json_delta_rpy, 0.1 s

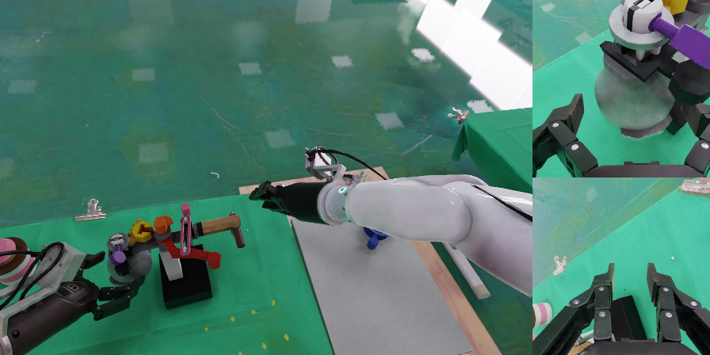R 645 -168 180, 62 36 -70, -28 -73 -62, 34. L 553 121 140, 65 -53 -55, -63 -78 0, 95. Camera 220 -48 763, 63 -19 -75, -20 -98 7

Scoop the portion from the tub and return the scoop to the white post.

{"left": {"position": {"x": 3.0, "y": -2.8, "z": -2.4}, "grip": 1.00}}
